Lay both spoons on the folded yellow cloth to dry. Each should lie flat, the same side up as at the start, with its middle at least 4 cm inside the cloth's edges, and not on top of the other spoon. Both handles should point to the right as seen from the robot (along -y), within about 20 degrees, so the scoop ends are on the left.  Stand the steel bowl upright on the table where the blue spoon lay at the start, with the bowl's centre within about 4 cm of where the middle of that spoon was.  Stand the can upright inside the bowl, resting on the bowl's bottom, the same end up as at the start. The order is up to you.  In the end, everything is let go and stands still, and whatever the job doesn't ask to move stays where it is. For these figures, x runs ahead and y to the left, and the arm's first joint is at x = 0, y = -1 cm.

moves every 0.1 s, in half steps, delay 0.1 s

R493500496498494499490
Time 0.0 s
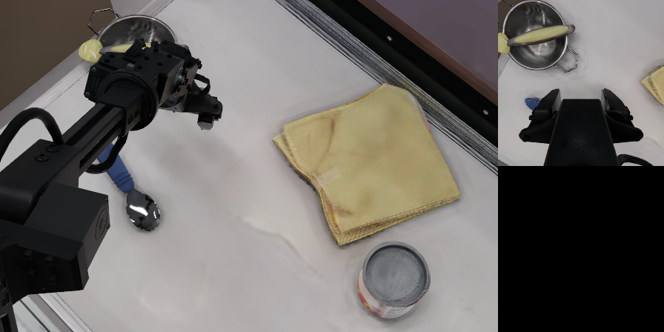C567 R476688345502597526402497519056

R482502488494488500490
R464500472484464494494
R444500459477442490500
R425502450471428491500
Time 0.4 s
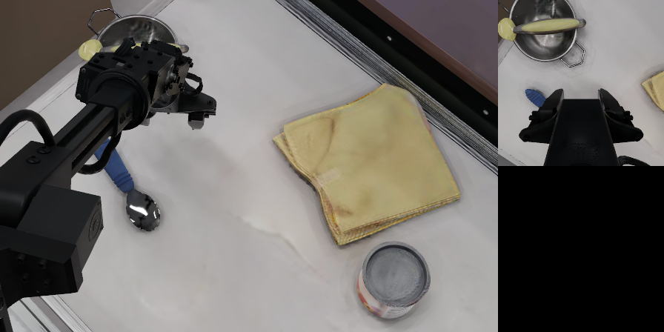C567 R473688342502598522400502502046

R418502447469420494500
R432506456477438498500
R452512467483458498500
R476520479489478499500
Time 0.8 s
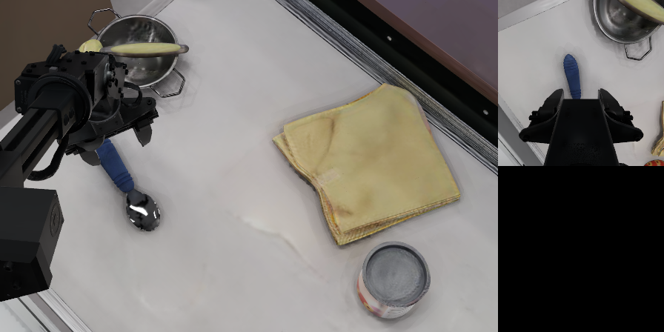C567 R459689334501600506410504456046

R489526489494492500500
R496524491
R497520490
R500512492
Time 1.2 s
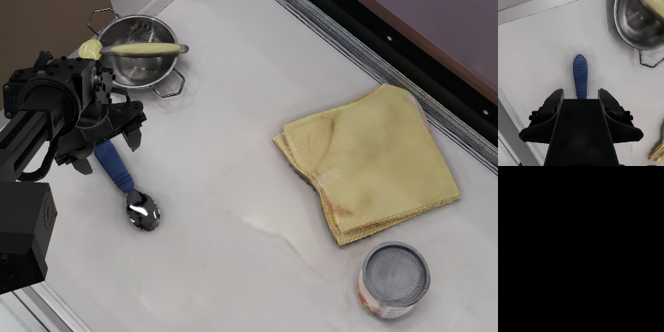C567 R457691333501600505413504450046

R504508493496500501500
R502506493
R502508491
R500506494
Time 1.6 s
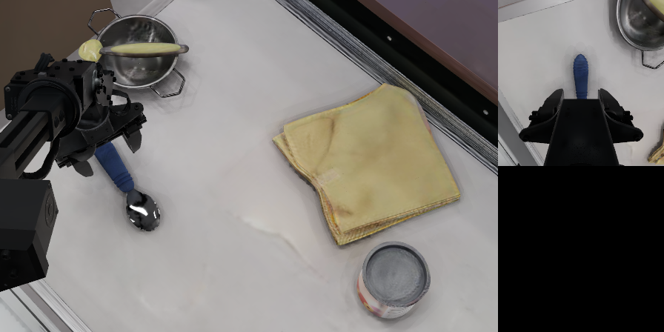C567 R457691333501600505414503449046

R500506494
R500506494
R500506492
R500508492
R498506492
R500506492
R500506492
R500506492
R500506494
R500506494
R500508492
R500506492
R500506492
R500506492
R500506494
R500506492
R500506494
R500506494
R500506492
R500506492
R500506494
R500506492
R501510489
R504516484494502502500
R504518484492502500500
R506518484494502500500
R504516484
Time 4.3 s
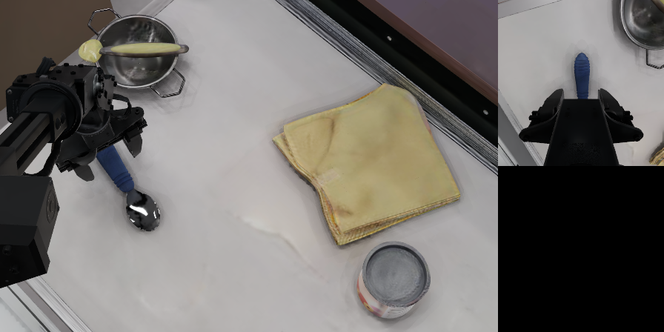C567 R457693332501600504414503449046

R504518484
R505518488
R507518488494502502500
R505520488494504502500
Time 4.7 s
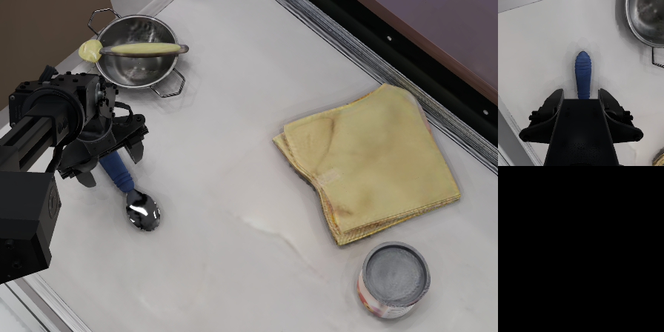C567 R457695331501600503414503448046

R503522489
R505520488
R503520489
R503520489
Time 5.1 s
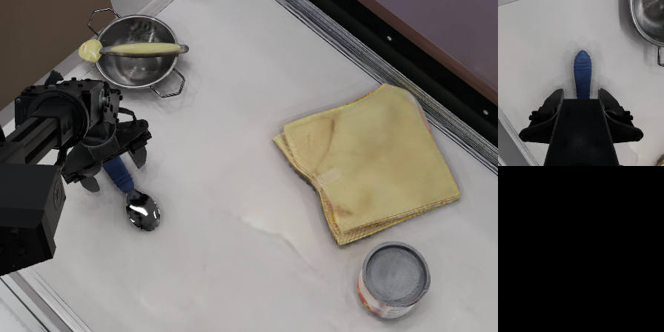C567 R458698331502600503414503448046

R504518491
R501518489
R501520489
R502520491
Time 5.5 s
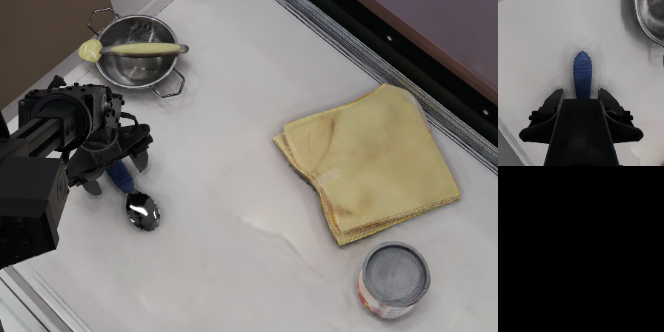C567 R458700331502600503414503448046

R503520489
R501516496498502501500
R500500500500500500500
R500500500
R499504498
R499504496
R498506494498500501460
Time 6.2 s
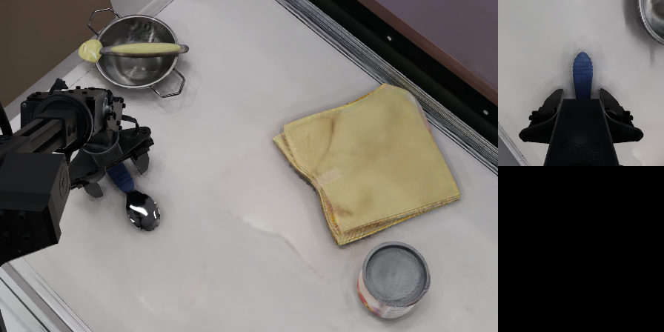C567 R458702331502600503414503448046

R498506494498500501460
R500504494498502501468
R500506492496502501480
R500506494498502501480
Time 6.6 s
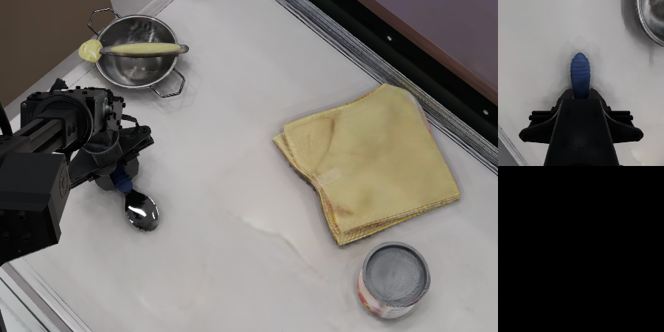C567 R458701331502600504414503448021

R500504494498502501480
R508498490496508501490
R513494486492514502490
R532472487494540502490
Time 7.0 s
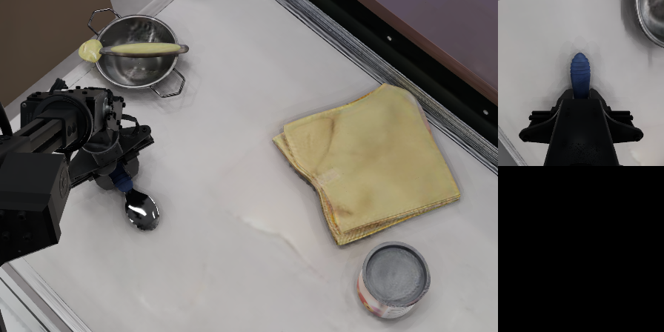C567 R458701331502600504414503449021

R553454490496566501490
R575460493500584500490
R584478490500594500490
R588492487499598502490
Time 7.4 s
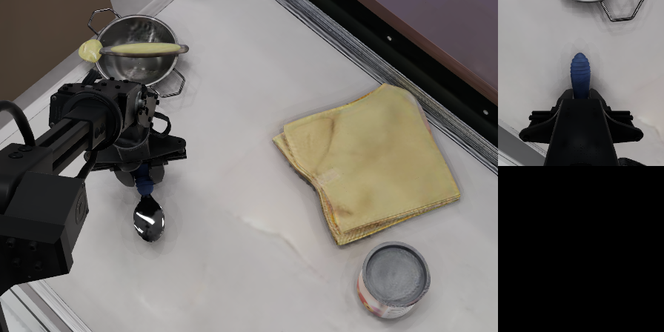C567 R468696330502600500400502495021

R588496487499600502490
R587500485499600502490
R587504485497600503490
R585506484495600503490
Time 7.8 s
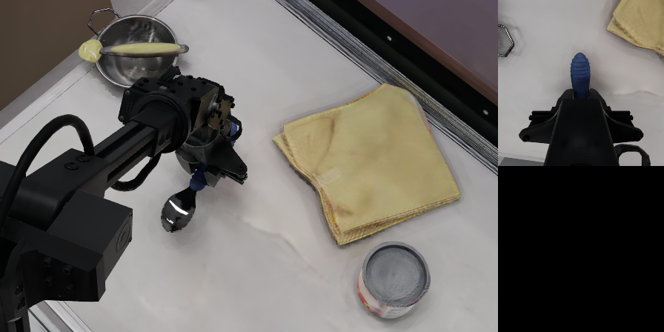C567 R486693330503600502421501561021

R585506484497598505490
R585506484499598504490
R586506481497600503490
R584506482497600505490
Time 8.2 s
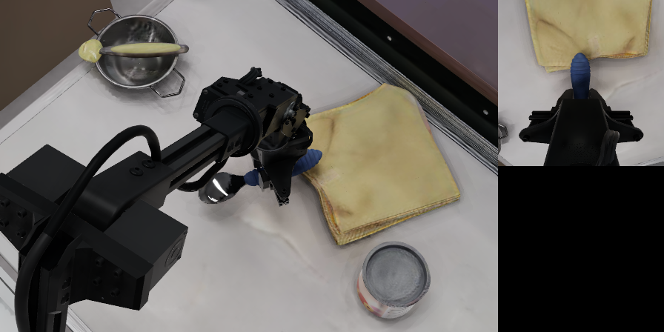C567 R504693328502600502481499598021

R582506482497598505490
R580506483497594503490
R578508483497592503490
R556514485499570502490
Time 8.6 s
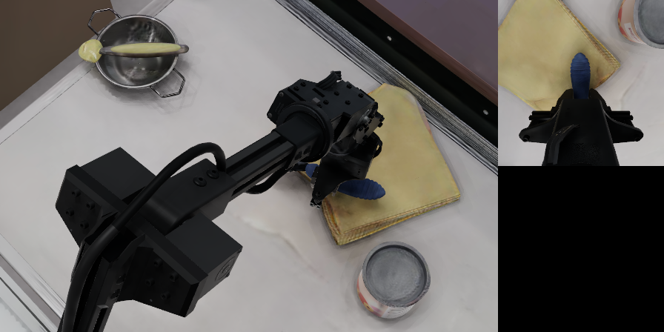C567 R521693327502600501549498587021

R542520485499546502490
R520526489497526505490
R506532492497510505490
R500526492
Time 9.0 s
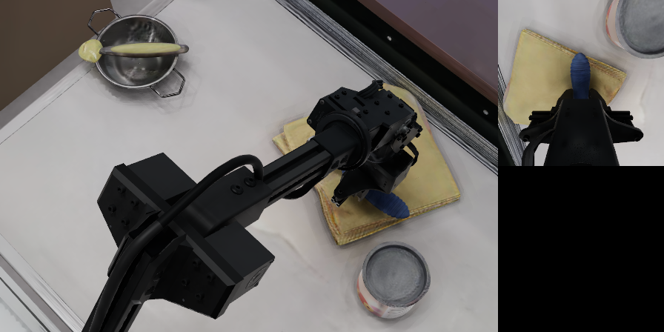C567 R528696325502600501571498570021

R500520494
R501508498500504500490
R500502500
hold
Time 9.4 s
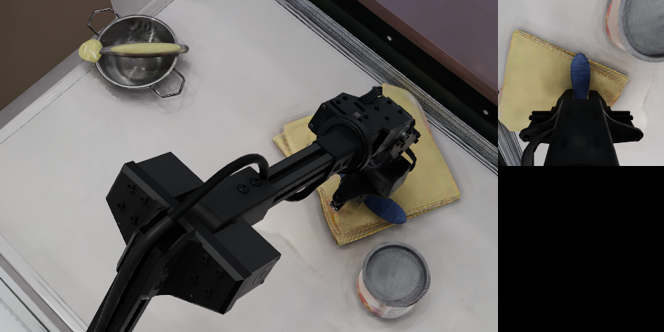C567 R528698325501600501572499570021

R497502497
hold
R499504498
R499504498
hold
R497502497
R497504497
R497504497
R499504496
R499504496
R497504497
R497504497
R499504496
R497502497
hold
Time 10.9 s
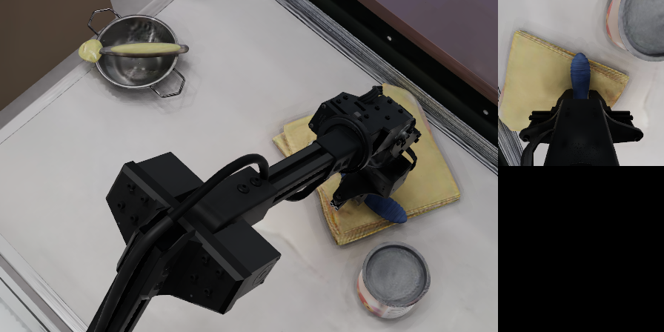C567 R528698325502600501572498569021

hold
R499500498501500502516
R499500496501500502516
R497498495499500502513
R495492495
R490466503499496502500
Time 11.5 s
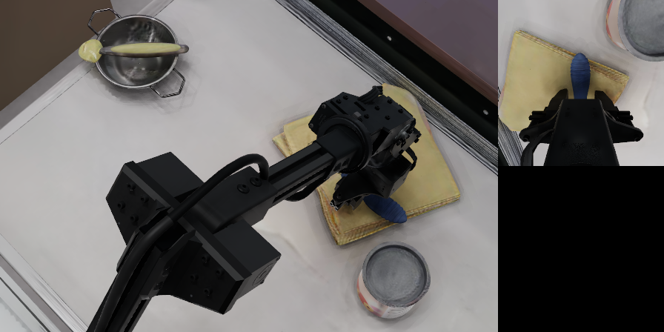C567 R528698325502600501572498569035

R486444510499494502500
R460442529502482499500
R434452540500472500500
R399472564500458500500
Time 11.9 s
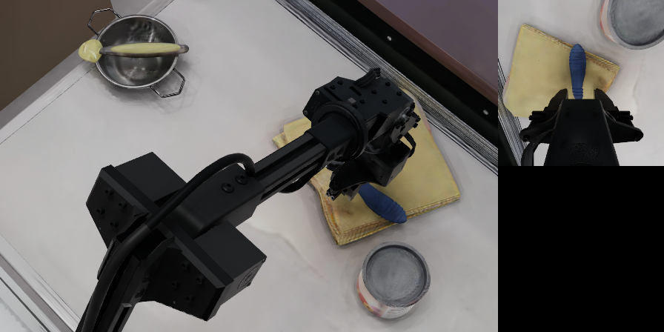C567 R524690327500600500569500572036

R380490577500448500500
R372498581500446500500
R371498584500446500500
R371496582500446500500
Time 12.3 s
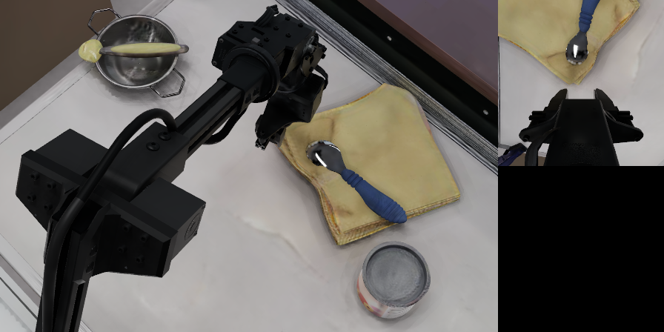C567 R503688342500600500543500590036

R370498580500446500500
R373504575498446501500
R378508569496448501500
R406508552498460501500
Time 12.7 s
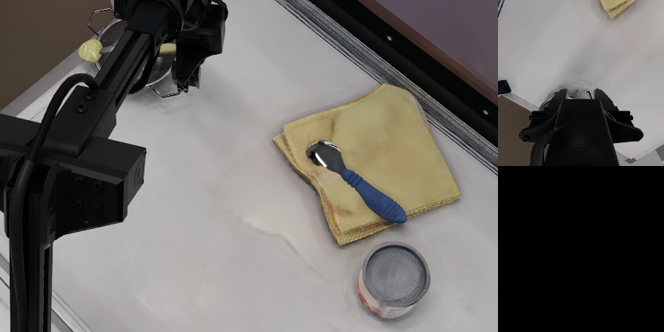C567 R479686358499600502510498600036

R434512534498472499500
R465518515498484499500
R488524503499494498500
R496520499
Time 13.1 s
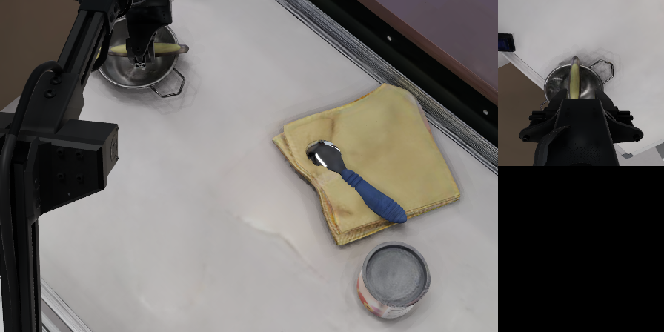C567 R468687365499600502494498600036

R498514499
R500506500
R504502501500500500500
R504502501
